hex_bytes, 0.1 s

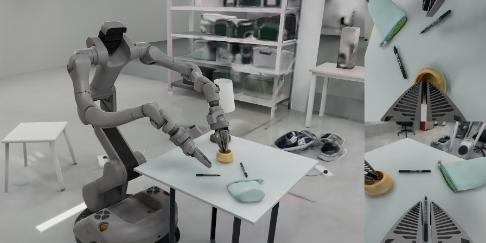R 130 778 1515, 69 72 2, 2 1 -100, 19. L 229 778 1693, 22 90 -38, -84 37 40, 9. Base. Camera 845, 0 34 94, 100 0 0

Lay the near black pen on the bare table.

800800800800800800D187F6803829800800800FFF800800800
